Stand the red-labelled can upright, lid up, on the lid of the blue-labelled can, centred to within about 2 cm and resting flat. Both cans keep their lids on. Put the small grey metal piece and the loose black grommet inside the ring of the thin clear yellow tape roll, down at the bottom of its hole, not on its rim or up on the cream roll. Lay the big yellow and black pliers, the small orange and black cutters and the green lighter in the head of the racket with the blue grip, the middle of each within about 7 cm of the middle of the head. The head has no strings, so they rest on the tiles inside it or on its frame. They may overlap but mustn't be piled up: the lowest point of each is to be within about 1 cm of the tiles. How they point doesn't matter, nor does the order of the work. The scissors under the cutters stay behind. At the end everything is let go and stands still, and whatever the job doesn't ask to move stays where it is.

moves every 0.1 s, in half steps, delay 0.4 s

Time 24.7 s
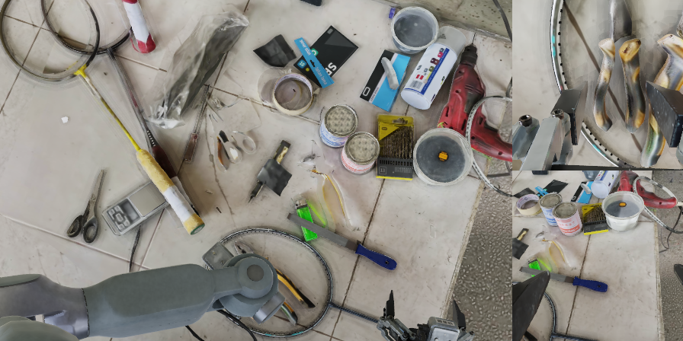C576 R576807278509559580599502486102e559730133 L503862277499600499571501570048e420758259

R495538514488474493493 L534486555500516500500
R501532510490478494495 L529492554500514500500
R499530513490478494492e565508534 L527500553500514500494
R497536513488474493493 L528504557500516500494
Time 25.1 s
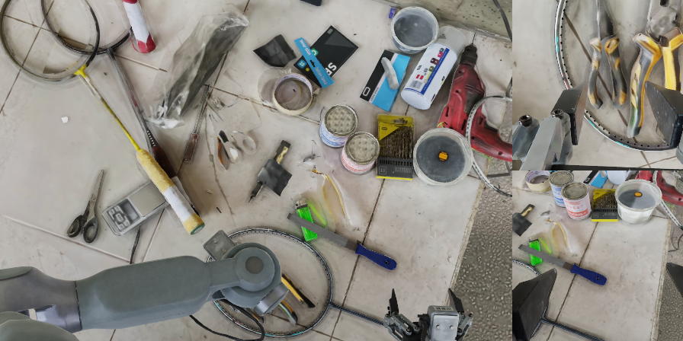C576 R576813280499565576600497503091e571734137 L505851280500600500574500568048e419756262

R502528514490478494495 L527502553502512499495e528490550
R501532512490478494492 L525504553501514502495e531486554
R499538511488472493493 L526506559501518502500
R503530512490478492495 L525502555500514500500
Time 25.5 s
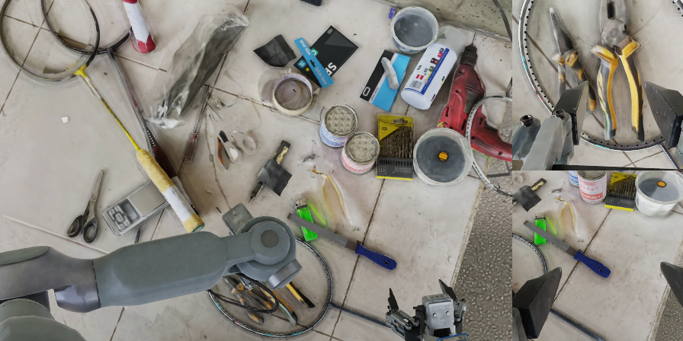C576 R575819282490571570598494520083e583736144 L511849291500600499581500559045e425756269

R503532512490478492492 L525504553500514500500
R497538511488472493493 L530506558501516502500
R503530512490478494495 L527502553502512501500e535482544
R504530514490478494493 L525502553500514500494e533480545
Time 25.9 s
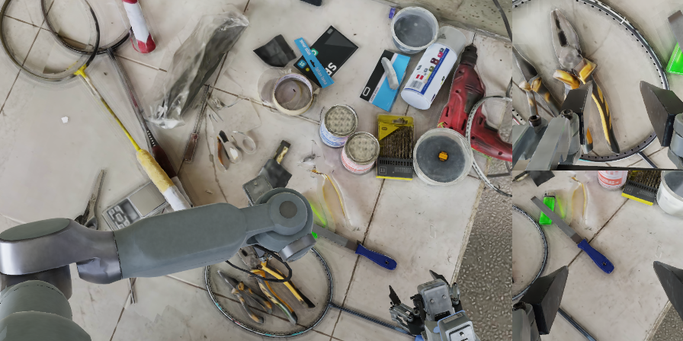C576 R575825285481576562592492537074e595738153 L517850301500600500587500549040e432755278

R499538511488474493494 L525506562500518500494
R506532513490478492495 L523504556502512501495
R503536512490476492492 L521504546501510502500
R502544514485470492493 L523504546500514500500
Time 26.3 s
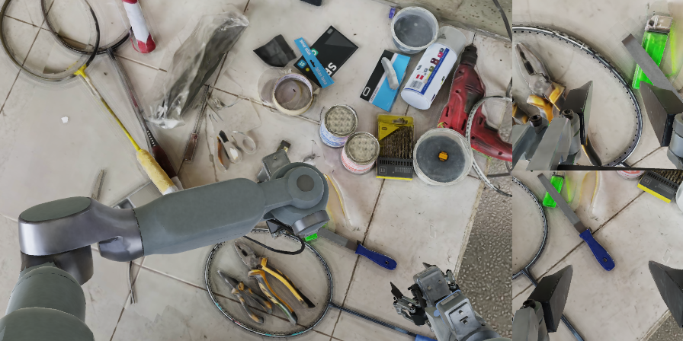C576 R574831287475581553584492553066e603740163 L523851311500600500592500540039e439753285

R505546519485466490489 L514500536500508500500e523480531
R506542521487468491492 L500500515e506482523
R501530512490480494495 L496502501
R500526508493484496492 L496502501
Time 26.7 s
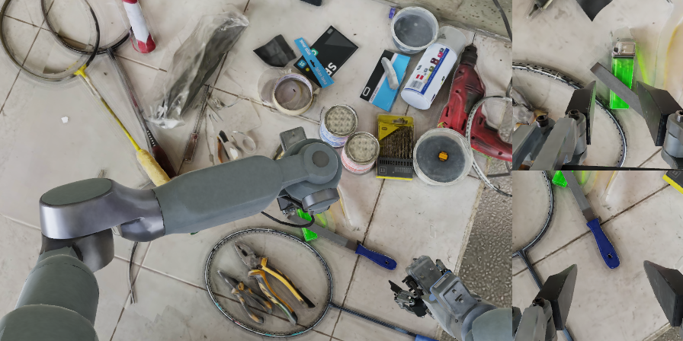C576 R573838289470586541573493568057e608742174 L528851321500600500595500530034e446750291

R500526506493482496493
R501522510493484496495
R502518508493488496500 Le498486517
R500514506495490497500 Le499484519
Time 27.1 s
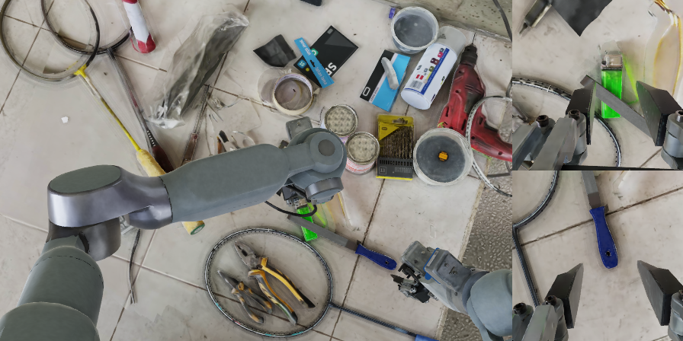C576 R574845292468591528558495581047e612744188 L529851324500600500596500528034e449748294

R499514504495490497500 L497500505
R499516504495490497500
R498516507495490497500
R499512504496492499500
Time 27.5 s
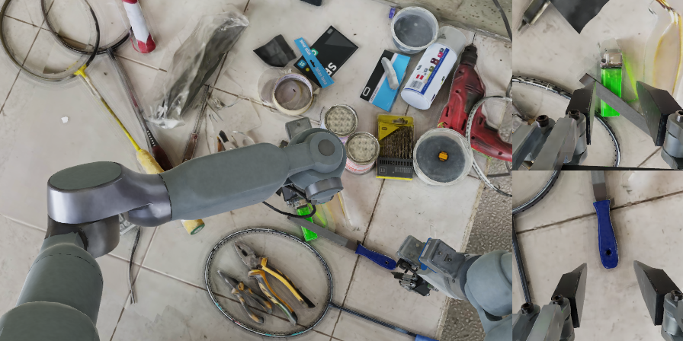C576 R574849294468593520549498587042e612745196 L529851324500600499596500528034e448747295

R501506502 Le500488515
Le499488513
L497498503
hold
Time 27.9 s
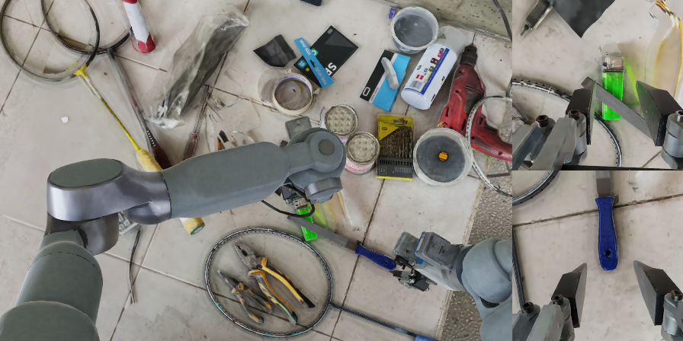C576 R574852295469594515543500590042e612746201 L529851324500600500596500528034e448746296

hold
hold
hold
hold
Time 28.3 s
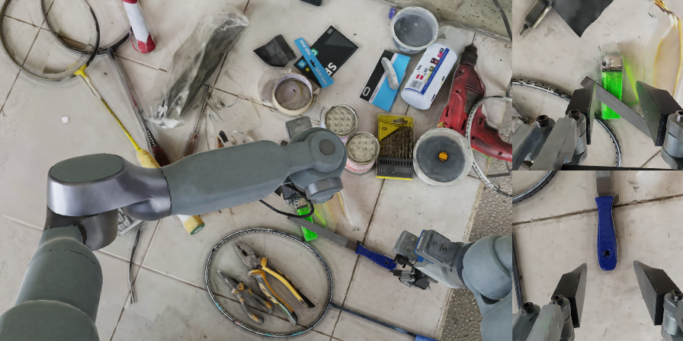C576 R574852295469594514542500591042e612746202 L529851324500600500596500528034e448745298

hold
hold
R495516503 L502518499
R489532505 L502536501
R490526503 L498530499
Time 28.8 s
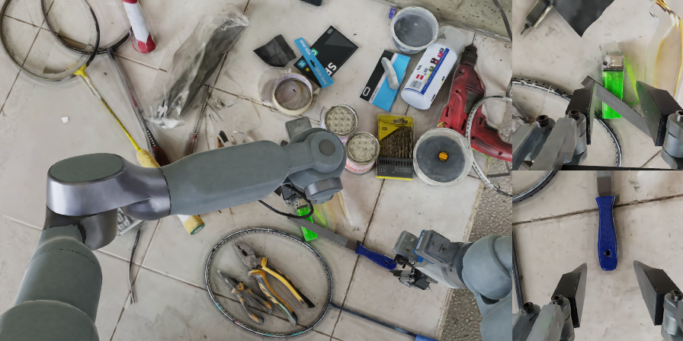C576 R574852295469594514542500591042e612746202 L529851324500600500596500528034e448745298

R496522501 L493528498501498502500
R497522505 L500528500
R492524502 L499530496
R494520502 L498524499
R499516502 L496518501501498502500
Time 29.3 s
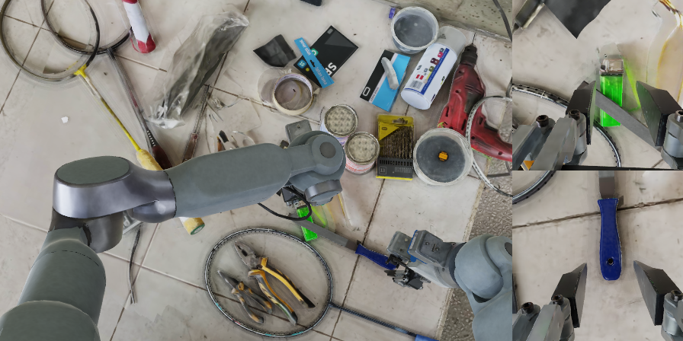C576 R572857295468594514542501591042e609748204 L529856324500600500596500528034e450746297

R499514502 L498516499
R499514502502502499500 L499516498
R499508502 L499512498
R498508499 L498512499
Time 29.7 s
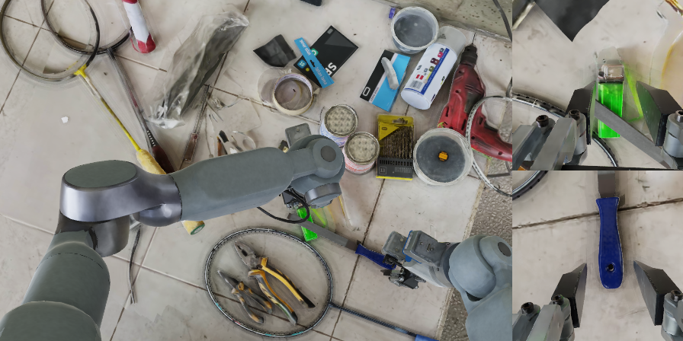C576 R571861296468594514542501591042e608749206 L530860324500600500596500529034e452747296

R498512501 L499514498
R498508501 L497512497
R500504500 L498506499
R502502499499500498460 L499502498500500500466
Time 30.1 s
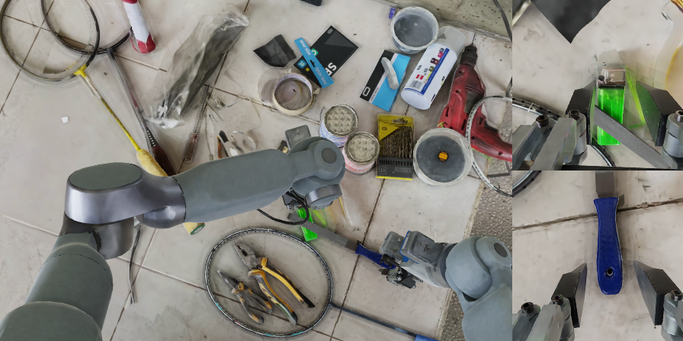C576 R570863297469594515543500591042e606750206 L530863324500600500595500530034e454747295

R502500499499500498460 L500502500500500500466
R500500500500500500470 L499502498500500500476
R499498502500500500481 L499502498500500500478
R499498502500500500481 L499502498500500500478
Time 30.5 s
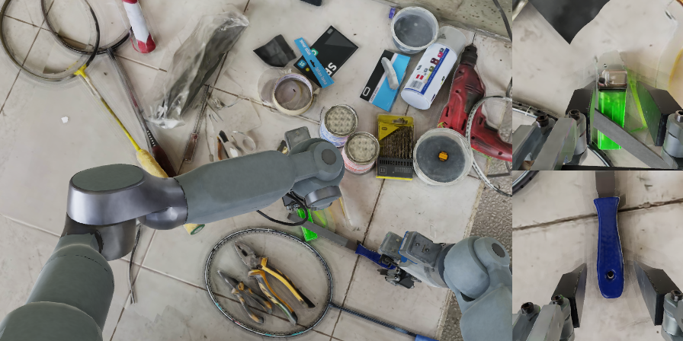C576 R570864297469594515543500590036e606751206 L529864324500600500595500530029e454748295

R500500500500502500481 L499502498498500501478
R500500500
hold
hold
hold
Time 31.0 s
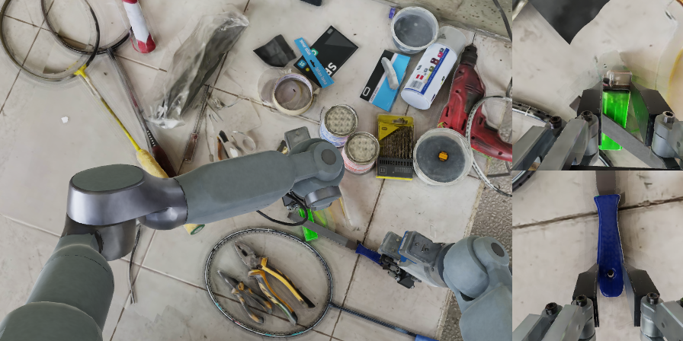C576 R570864297469594515543500590020e606751207 L530864324500600500595500530023e454748295

L503500512
L506498523
L508498537
L508498545
L510498551
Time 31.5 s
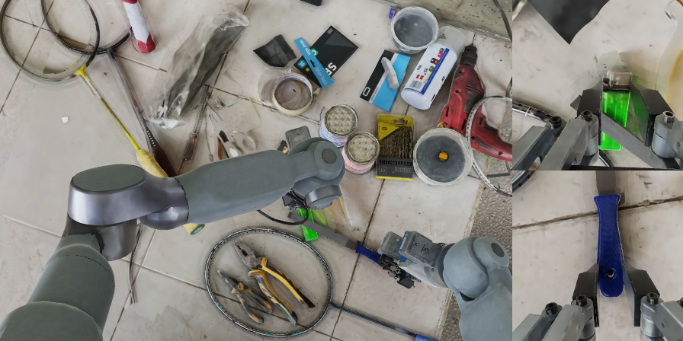C576 R570864297469594515543500590020e606751206 L530864324500600500596500530023e455748295

L510496551
L507466540
L503438528
L509432516
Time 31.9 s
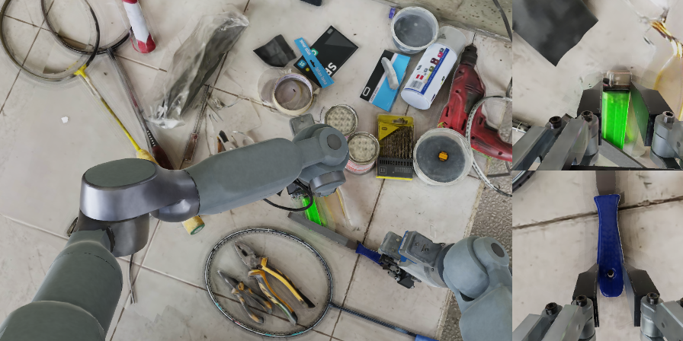C576 R570864297469594515543500590020e606751206 L532864331500600499596500529023e459746297

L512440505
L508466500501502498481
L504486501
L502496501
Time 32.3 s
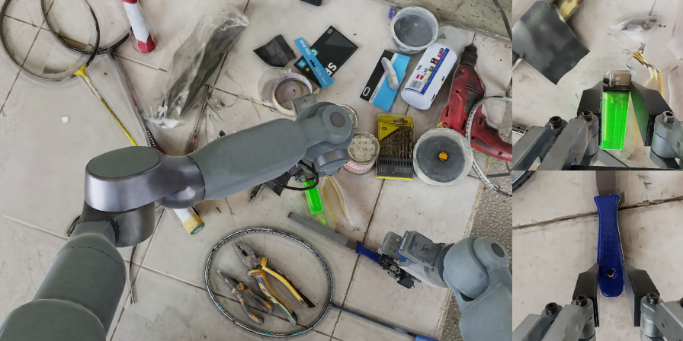C576 R570864297469594515543500590020e606751206 L532857337499600499595501530021e461743299

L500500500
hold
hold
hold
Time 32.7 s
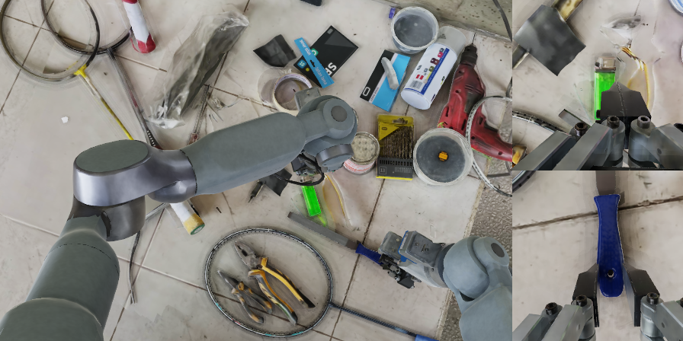C576 R570864297469594515543500590020e606751206 L533852337500600500596500529000e458742301

hold
R500500500500500500521 L501504487500502500540
R500500500500500500521 L501508473500502500540
R500500500500498500518 L500516463500504500533
R500500500500498500506 L502520462500504500514
R507480496 L501530473
R514462492 L500540484
R524442496501506502500 L498540492
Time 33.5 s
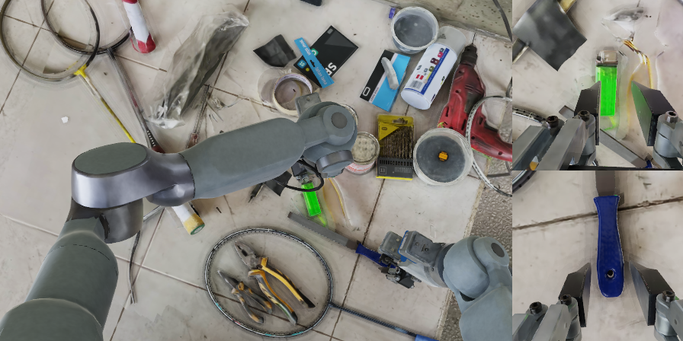C576 R570864297469594515543500590037e606751206 L533853335500600500596500529031e457743300

R525432501501512504500 L495536497
R524436504503512503500 L498530499
R524444512503520503510 L498518499
R521452515503524505510 L498506499
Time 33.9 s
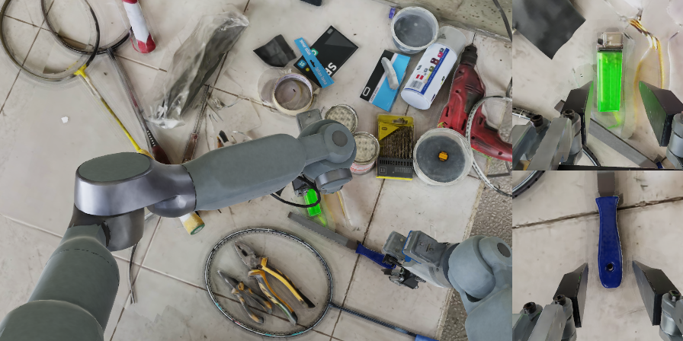C576 R571859296469594515543500590040e608749204 L534859330501600501596499527039e458745298

R519464516503520505508
R518474512503518503509
R515478510503518503507
R513478509501514504505
